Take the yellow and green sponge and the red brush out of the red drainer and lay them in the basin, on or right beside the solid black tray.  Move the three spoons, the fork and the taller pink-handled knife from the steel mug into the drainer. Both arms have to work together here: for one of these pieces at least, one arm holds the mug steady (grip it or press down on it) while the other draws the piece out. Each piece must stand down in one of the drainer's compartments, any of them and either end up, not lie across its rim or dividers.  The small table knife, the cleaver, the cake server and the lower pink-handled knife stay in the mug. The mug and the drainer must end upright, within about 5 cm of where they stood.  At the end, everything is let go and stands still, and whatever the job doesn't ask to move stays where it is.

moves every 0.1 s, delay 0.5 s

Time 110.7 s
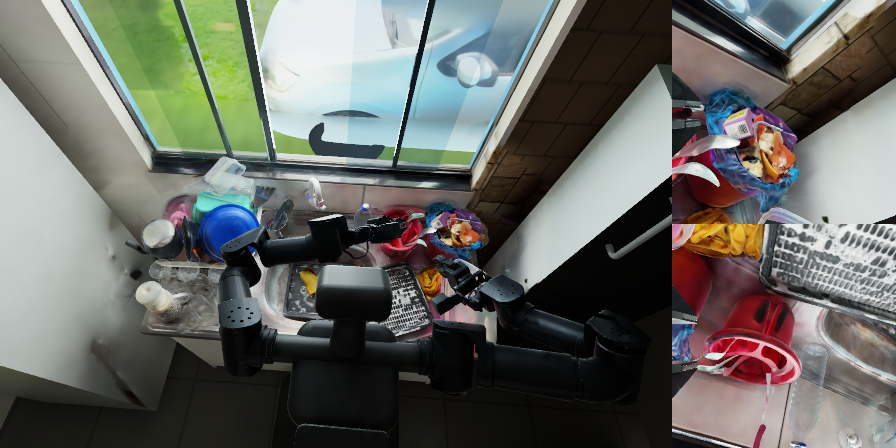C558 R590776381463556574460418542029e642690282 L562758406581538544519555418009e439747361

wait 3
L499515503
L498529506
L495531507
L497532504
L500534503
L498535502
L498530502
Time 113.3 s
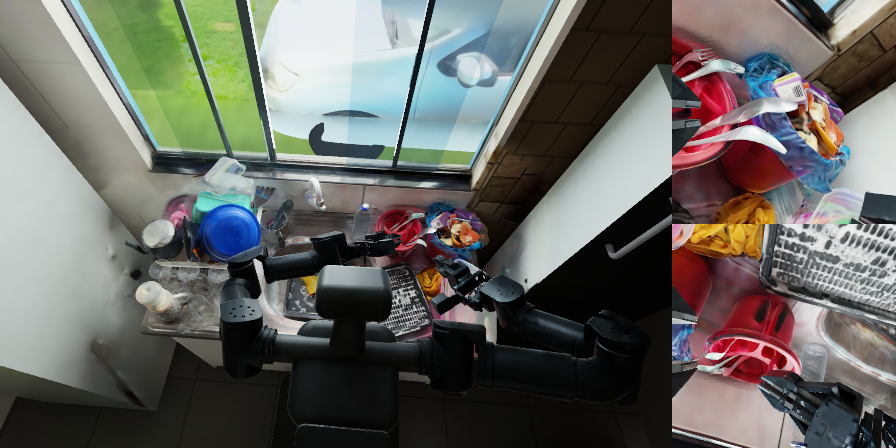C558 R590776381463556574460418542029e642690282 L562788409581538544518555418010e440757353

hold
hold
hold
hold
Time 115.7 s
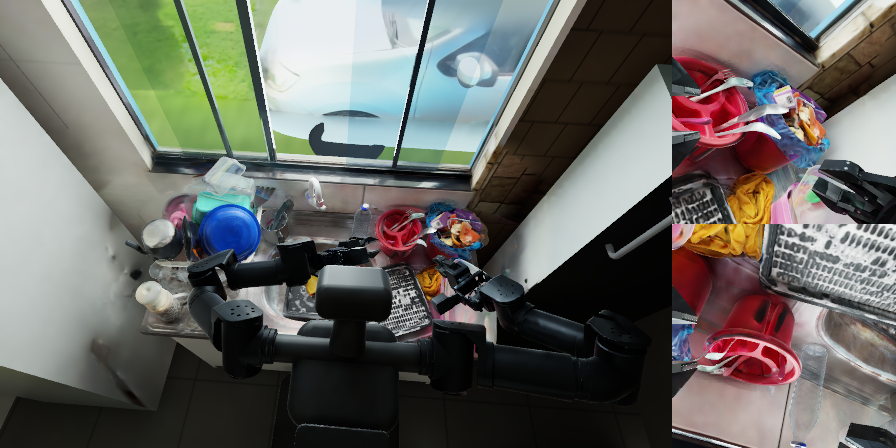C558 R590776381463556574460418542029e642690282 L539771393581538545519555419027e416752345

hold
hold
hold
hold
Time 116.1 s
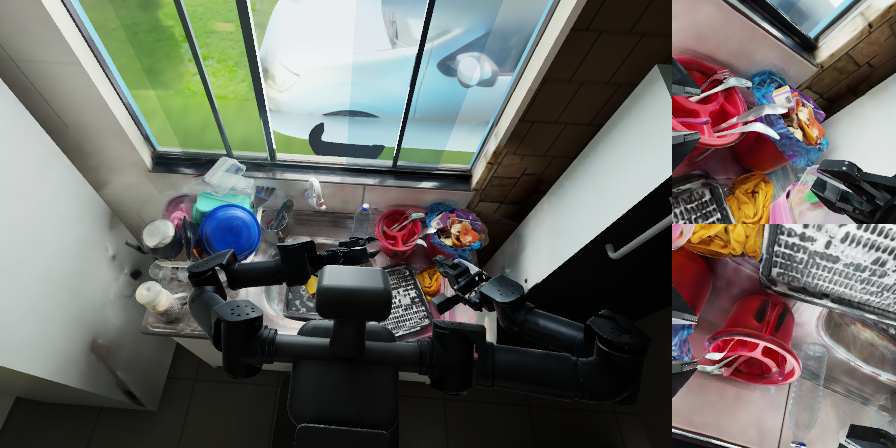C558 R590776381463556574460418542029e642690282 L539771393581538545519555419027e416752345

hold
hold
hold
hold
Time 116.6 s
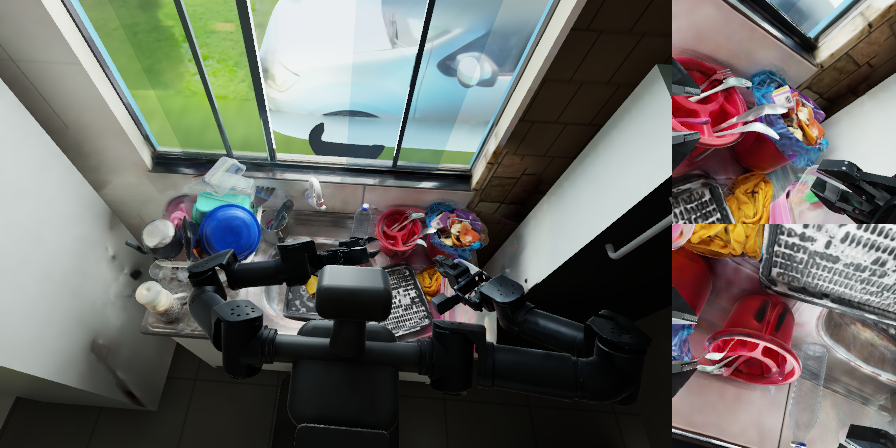C558 R590776381463556574460418542029e642690282 L539771393581538545519555419027e416752345

done
